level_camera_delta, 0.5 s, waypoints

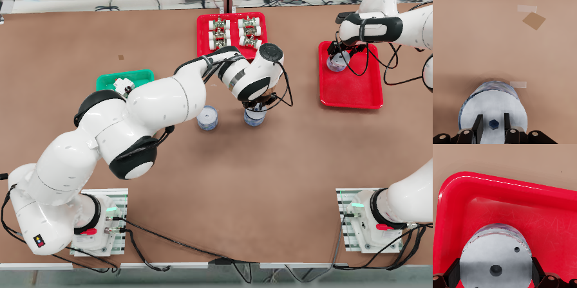R 518 994 720, 0 100 0, 100 0 7, 81. L 134 964 466, 0 100 1, 99 0 13, 29. Camera 1051, -3 95 31, 100 3 0

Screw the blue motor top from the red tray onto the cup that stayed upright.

R499502499500500500459 L497498499500500500489
